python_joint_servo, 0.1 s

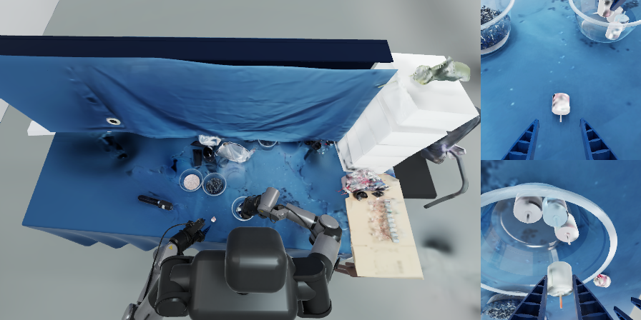R joints -44 -39 59 -100 121 -60 -101, 312 19 75, 4 46 -89, -95 28 11, 23. L joints 32 35 -7 -116 -100 -35 -20, 234 196 60, 57 -55 -61, -69 -72 0, 39. Camera 72 7 1363, 38 1 -92, 1 -100 0
right.servo_j([-0.776, -0.676, 1.030, -1.746, 2.107, -1.052, -1.767])
right.gripper.move(0.023)
left.servo_j([0.565, 0.618, -0.119, -2.022, -1.749, -0.615, -0.351])
left.gripper.move(0.039)

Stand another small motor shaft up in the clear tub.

right.servo_j([-0.794, -0.647, 1.045, -1.663, 2.061, -1.031, -1.869])
right.gripper.move(0.013)
left.gripper.move(0.040)
